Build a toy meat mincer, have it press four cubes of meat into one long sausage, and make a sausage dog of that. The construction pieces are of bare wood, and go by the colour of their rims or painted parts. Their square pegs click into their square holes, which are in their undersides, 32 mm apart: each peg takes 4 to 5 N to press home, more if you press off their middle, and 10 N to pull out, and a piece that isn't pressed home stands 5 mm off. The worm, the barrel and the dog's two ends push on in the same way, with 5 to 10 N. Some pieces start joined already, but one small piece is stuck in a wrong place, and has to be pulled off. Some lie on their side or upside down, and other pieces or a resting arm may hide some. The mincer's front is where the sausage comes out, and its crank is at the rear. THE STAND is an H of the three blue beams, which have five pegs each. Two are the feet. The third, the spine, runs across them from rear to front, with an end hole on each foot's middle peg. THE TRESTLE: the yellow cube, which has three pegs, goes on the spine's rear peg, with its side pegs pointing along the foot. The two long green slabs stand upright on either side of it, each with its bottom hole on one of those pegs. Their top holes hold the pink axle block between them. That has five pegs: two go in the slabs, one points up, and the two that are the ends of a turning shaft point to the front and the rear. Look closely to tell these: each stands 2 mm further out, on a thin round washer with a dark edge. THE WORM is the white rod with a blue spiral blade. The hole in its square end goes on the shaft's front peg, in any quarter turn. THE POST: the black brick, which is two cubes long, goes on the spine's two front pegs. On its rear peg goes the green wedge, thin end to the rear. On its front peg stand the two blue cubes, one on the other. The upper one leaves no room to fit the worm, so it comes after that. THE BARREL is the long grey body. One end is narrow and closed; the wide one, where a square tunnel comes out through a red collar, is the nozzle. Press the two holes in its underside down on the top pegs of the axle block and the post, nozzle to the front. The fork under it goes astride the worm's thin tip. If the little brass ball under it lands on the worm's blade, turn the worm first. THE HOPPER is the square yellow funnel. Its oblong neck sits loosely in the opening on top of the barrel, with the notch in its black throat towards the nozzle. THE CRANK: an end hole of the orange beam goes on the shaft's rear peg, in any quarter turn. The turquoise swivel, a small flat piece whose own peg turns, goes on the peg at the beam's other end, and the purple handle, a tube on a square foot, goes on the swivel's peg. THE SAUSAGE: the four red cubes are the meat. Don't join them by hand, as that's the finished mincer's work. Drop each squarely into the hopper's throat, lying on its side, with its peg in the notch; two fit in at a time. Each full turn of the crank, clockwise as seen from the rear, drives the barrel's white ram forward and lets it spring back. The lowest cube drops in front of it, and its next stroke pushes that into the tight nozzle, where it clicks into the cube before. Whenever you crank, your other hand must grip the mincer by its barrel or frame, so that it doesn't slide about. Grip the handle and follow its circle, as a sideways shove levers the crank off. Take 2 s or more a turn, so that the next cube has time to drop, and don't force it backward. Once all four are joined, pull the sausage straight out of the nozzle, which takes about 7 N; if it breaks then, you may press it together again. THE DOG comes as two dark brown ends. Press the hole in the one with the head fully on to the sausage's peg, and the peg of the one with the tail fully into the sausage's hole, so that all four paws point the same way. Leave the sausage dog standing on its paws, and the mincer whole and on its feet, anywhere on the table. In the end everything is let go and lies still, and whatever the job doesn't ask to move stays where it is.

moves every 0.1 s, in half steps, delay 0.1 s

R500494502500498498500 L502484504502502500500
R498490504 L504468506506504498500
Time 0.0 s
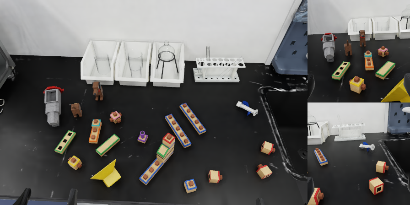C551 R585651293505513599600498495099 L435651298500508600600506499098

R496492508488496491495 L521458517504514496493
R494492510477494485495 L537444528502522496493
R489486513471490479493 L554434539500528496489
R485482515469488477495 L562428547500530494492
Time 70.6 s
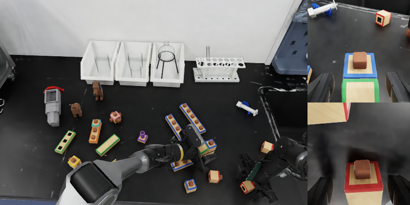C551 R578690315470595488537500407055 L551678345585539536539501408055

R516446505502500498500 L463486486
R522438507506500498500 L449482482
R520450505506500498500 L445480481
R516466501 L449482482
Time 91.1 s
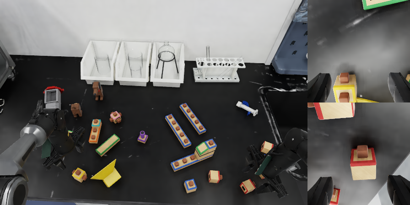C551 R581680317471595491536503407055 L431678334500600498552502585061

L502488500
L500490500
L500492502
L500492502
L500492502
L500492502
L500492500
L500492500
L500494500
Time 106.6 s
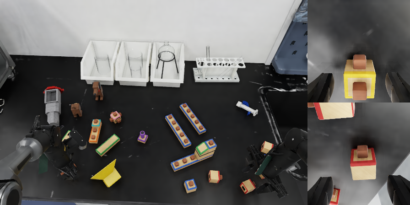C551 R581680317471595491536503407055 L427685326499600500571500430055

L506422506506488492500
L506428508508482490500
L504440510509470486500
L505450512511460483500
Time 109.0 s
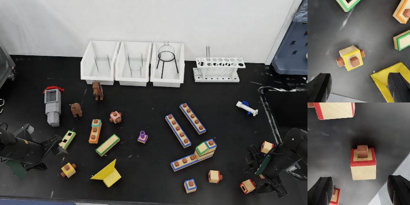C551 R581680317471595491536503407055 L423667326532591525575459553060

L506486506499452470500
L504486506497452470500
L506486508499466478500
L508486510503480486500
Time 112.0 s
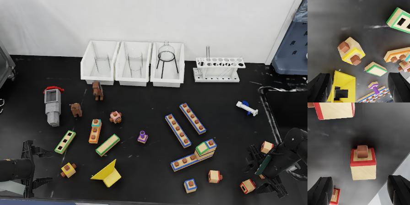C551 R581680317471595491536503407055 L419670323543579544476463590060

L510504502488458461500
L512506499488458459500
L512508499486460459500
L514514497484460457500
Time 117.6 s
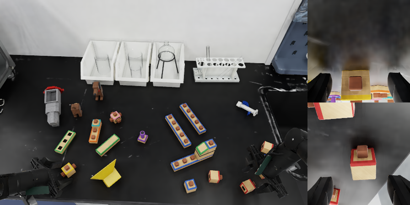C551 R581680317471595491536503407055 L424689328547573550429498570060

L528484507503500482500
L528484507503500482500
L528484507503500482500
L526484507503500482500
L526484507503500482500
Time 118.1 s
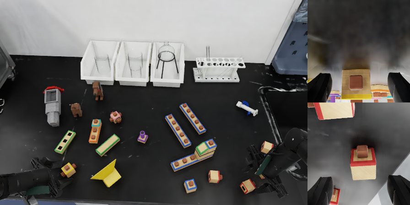C551 R581680317471595491536503407055 L424689328547572551428498570060

L526484507503500482500
L526484507503500482500
L526484505503500482500
L526484505503500482500
L522486505503502486500
L520488503501502488500
L520488503501502488500
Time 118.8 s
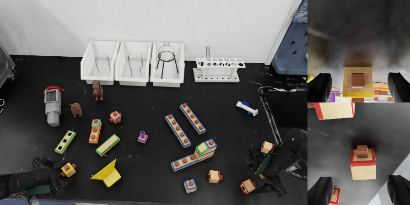C551 R581679317471595491536503407055 L425688328549571551428500569060

L520488503501502488500
L518488503501502488500
L518488503501502488500
L518488505501502488500
L518488503501502488500
L518488503501502488500
L518488505501502488500
L518488505501500488500
L518488505504500490460
L518486505504502490460
L516488503502502490460
L516488503502502490470
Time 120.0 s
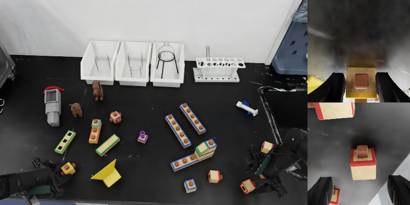C551 R581680317471595491536503407055 L425688328549571551428500569031

L516488503502500490470
L516488503502500490470
L516488503502502490490
L516488503502502490490
L516488503502500490490
L516486503502500490490
L516488503502502490490
L516488503502502490490
L516488503502502490490
L516488503502502490490
L516486503502500490490
L514488503502500490490
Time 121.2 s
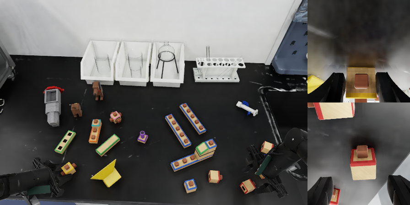C551 R581680317471595491536503407055 L426688328550570551428501570031

L510492504502500494490
L508492504
L506492504
L506494504
L506494504
L506492504
L506492504
L504494504
L504492504
L506492504
L506494504
L502486506
L500480506504498498490
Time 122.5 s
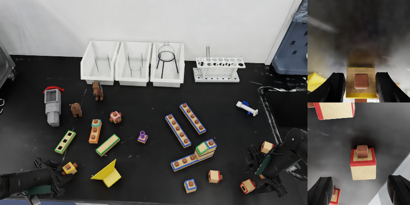C551 R581679317471595491536503407055 L427688328551570550429502570031

L496464508506500502490
L493450512510504506490
L489446519517510515490
L485450525521514521490
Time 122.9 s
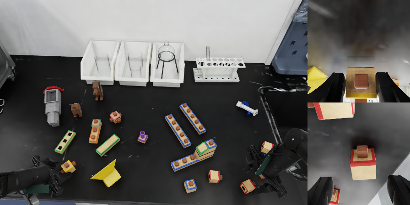C551 R581679317471595491536503407055 L426683329550570552430498571031

L481456529525520529490
L480462533530524535490
L478466535532526537490
L474466535532526539490
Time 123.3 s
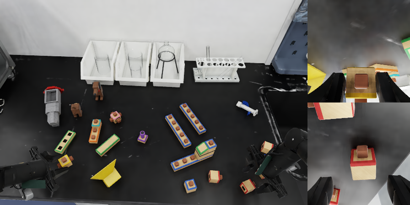C551 R581679317471595491536503407055 L424679332546570554441479578031

L472468537530524541490
L472468537530524543490
L472468537530526545490
L472468537530526545490
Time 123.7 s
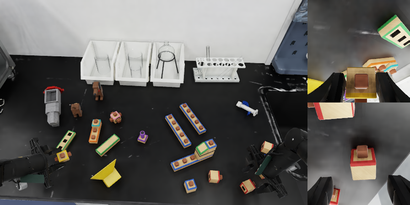C551 R581679317471595491536503407055 L422676336541571556459459582031

L472468539530526545490
L472468539530526545490
L474468539528526545490
L476470537528526543490
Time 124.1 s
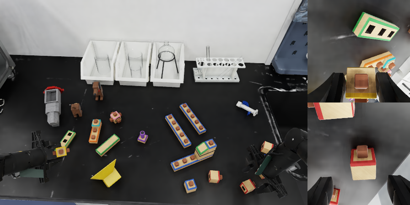C551 R581679317471595491536503407055 L420674340537572559483443580031

L476472537526528543490
L478474537526528543490
L478476539526528543490
L478480537526526543490
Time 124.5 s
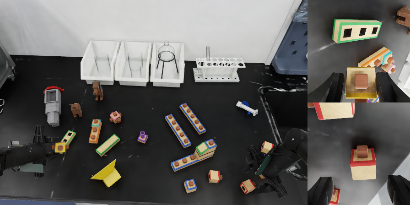C551 R581679317471595491536503407055 L419672344534572561509433574031

L476480539524526543490
L476478539524526543490
L478476541524526543490
L478476539524526545490
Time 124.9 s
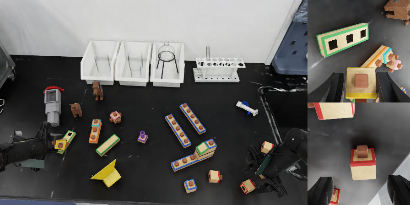C551 R581679317471595491536503407055 L419671347532572562534430563031

L478474539526526545490
L476474539526526545490
L476474539526526545490
L476472541524526545490
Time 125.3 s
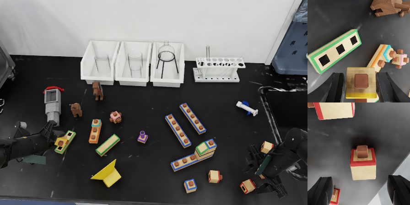C551 R581679317471595491536503407055 L418671350530572563558434548031

L478470541524524545490
L478470541526524545490
L478472541526526547490
L476470541524526547490
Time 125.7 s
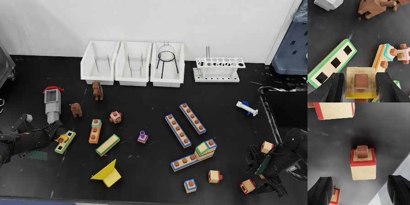C551 R581679317471595491536503407055 L418671354528572564577444530031

L476468543524524547490
L478470541524524547490
L478472539524526547490
L478472539524526547490
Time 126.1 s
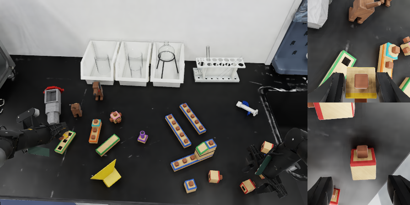C551 R581679317471595491536503407055 L419671357526572565590458510031

L478474541524526547490
L478474541524526547490
L480476539522526547490
L480478539522526547490
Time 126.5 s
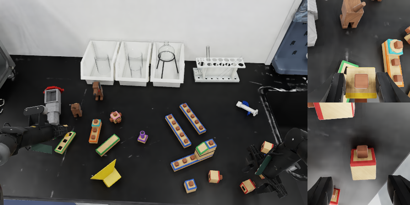C551 R581679317471595491536503407055 L419672360526572565596475490031

L480480537522524547490
L480482535520522543490
L479478531518512533490
L477476527517506525490
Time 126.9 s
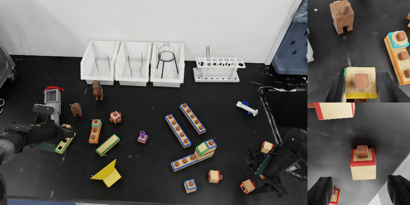C551 R581679317471595491536503407055 L420675362524573564596492472031

L477478525517502521490
L477480525515500519490
L477480523515498515490
L477482521513496511490
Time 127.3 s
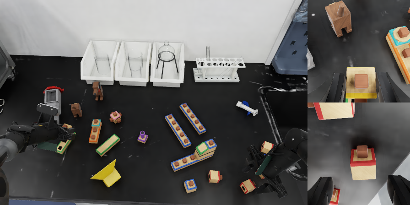C551 R581679317471595491536503407055 L420677364523573564595498467031

L477482519513494511490
L477478517510492510490
L477474515510492510490
L479472515510492510490
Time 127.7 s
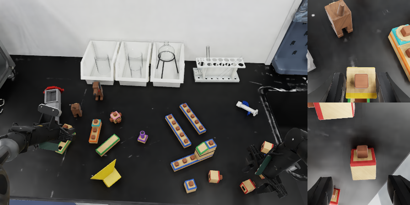C551 R581679317471595491536503407055 L419678364523573565594500467031

L479472515510492508490
L479472515510492508490
L481472513510492508490
L481472513510492510490
L479472513510492510490
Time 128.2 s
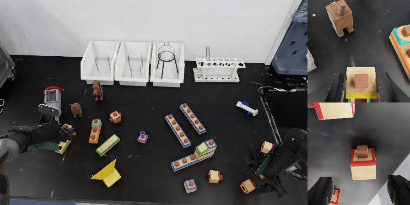C551 R581679317471595491536503407055 L419678364523573565595500467031

L479472515510494510490
L479470515510494510490
L479470515510494508490
L481470515510494508490
L481470515510494510490
L479470515510494510490
L479470515510494510490
L481470515510494510490
L481470515510494510490
L479470515510494510490
L479470515510494510490
L481470515510494510490
L479470515510494510490
L479470515510494510490
L481470515510494510490
L481470515510494510490
L479470515510494510490
L479470515510494510490
L481470515510494510490
L481470515510494510490
L481470515510494510490
L479470515510494510490
L479470515510494510490
L483472513510494508490
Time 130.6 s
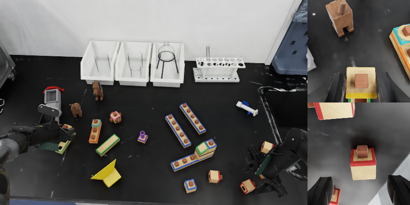C551 R581679317471595491536503407055 L419678364522573565595500468031

L485470513510496508490
L485472513510496508490
L484472511508496506490
L484472511508494506490
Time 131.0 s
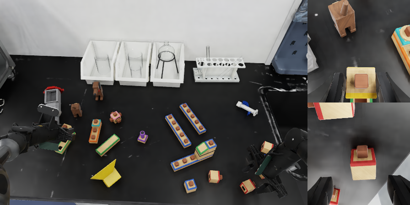C551 R581679317471595491536503407055 L418678365521572566595501468031

L484472511508494506490
L484472511508494506490
L484472511508494506490
L484472511508494506490
L484472511508494506490
L488474511508496506490
L490480508506498504490
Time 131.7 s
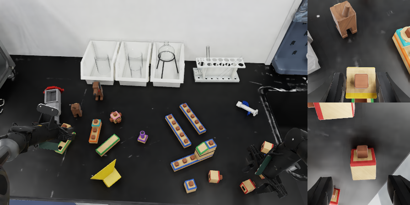C551 R581679317471595491536503407055 L418677365520572567595503469031

L494486506
L496488506
L496490506
L496490504
L496490504
L496490504
L496490504
L496490504
L496490504
L496492504
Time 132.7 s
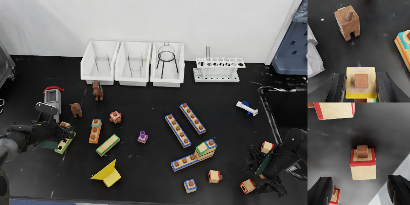C551 R581679317471595491536503407055 L417676366519571568595504469031

L498496502
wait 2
L504504498500502498490
L508510496
L510514496498504496490
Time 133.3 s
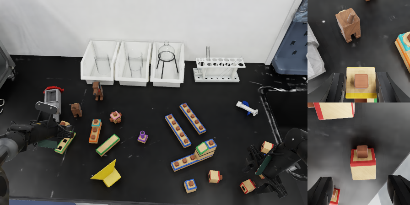C551 R581679317471595491536503407055 L417675366519570568595504470031

L512518493496504496490
L514524489494504494490
L512526491494504494490
L510528496496504494490
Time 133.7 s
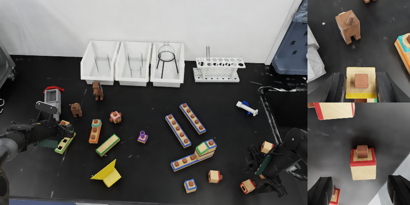C551 R581679317471595491536503407055 L417675366520570569595504469031

L510528496496504494490
L508524494496504496490
L508522492494502496490
L508522492494502496490
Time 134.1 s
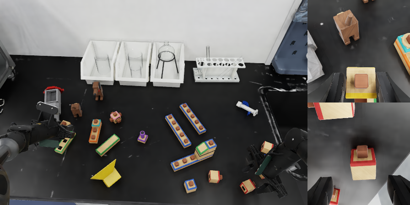C551 R581679317471595491536503407055 L418676367520570569595504468031

L508520492494502494490
L508520492494502496490
L508520492494502496490
L508522492494502496490
L508520492494502496490
L508520492494502496490
L508520492494502496490
L508520492494502496490
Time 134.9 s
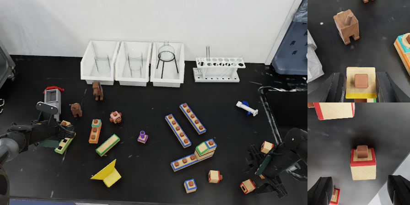C551 R581679317471595491536503407055 L418676367520570569595504468031

L508520492494502496490
L508518494496502496490
L506516494496502496490
L508516494496504496490
L508516494
L506514494
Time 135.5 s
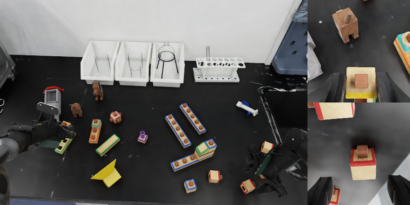C551 R581679317471595491536503407055 L418677366521570568595503468031

L504514494
L504512494
L504512494
L504512494
L504512494
L504512494
L504512494
L504512494
L504512494
L504512496
L502510496
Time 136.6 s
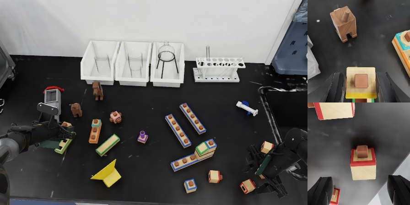C551 R581679317471595491536503407055 L418678366522571567594502467031

L502506498
hold
hold
hold
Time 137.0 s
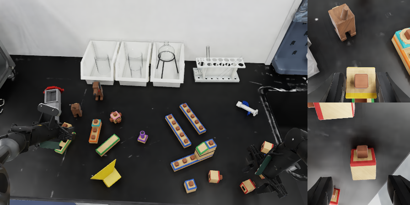C551 R581679317471595491536503407055 L418678366522571567594502467031

hold
L504506498
L504508496500498498490
L504512496
L502514498
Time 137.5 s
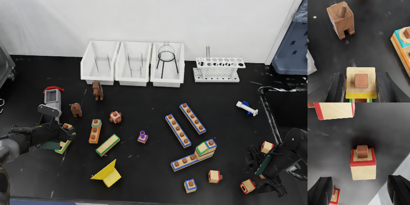C551 R581679317471595491536503407055 L419679365523571567595500467031

L500512500
L498510502
L498508500
L500506500
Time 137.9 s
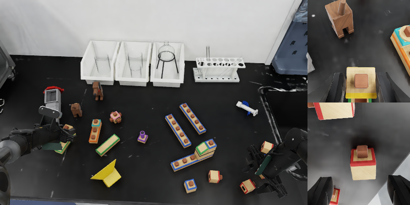C551 R581679317471595491536503407055 L419681365523570567595500467031

hold
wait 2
L500506498498500502490
L500508498
L502514494496500502490
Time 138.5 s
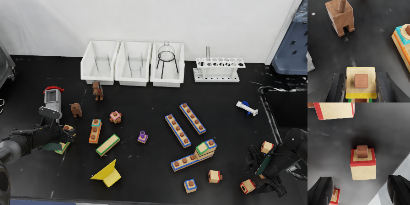C551 R581679317471595491536503407055 L419681365522571567595500468031

L504520492494502502490
L504524492494502502490
L503530488492502502490
L503536486490504502490
L503542484488504503490
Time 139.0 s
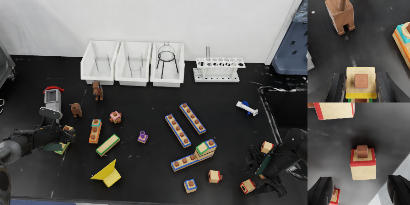C551 R581679317471595491536503407055 L419682365522571567595501468031

L505546482488504505490
L505548480488504505490
L503544480488504505490
L503544482488504503490
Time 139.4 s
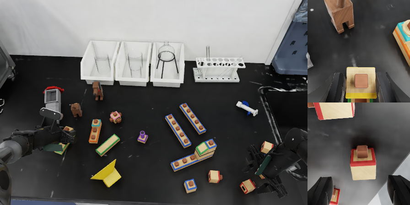C551 R581679317471595491536503407055 L419683365522572566595500468031

L503536486490502502490
L504528490492502502490
L504520494496502502490
L502510500498502502490
L502506502500500502490
L502502502
hold
L502502502
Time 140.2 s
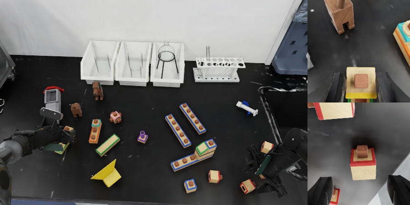C551 R581679317471595491536503407055 L419683365522571566595501468031

hold
hold
hold
hold
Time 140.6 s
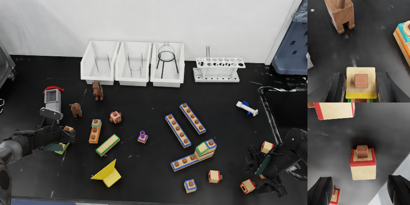C551 R581679317471595491536503407055 L419683365522572566595501468031

hold
hold
hold
hold
